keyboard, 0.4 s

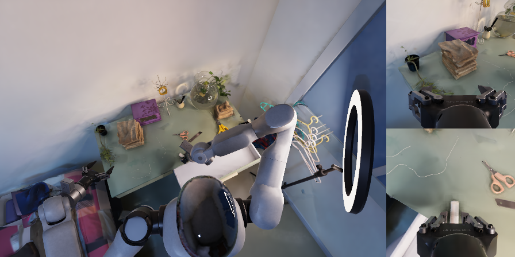R -75 1052 346, -34 91 25, 58 0 81, 30. L -474 937 275, 23 56 80, 96 -1 -27, 102. Camera 1170, -1 89 45, 100 1 0

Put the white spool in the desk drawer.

R> d2 r9 s2 x30
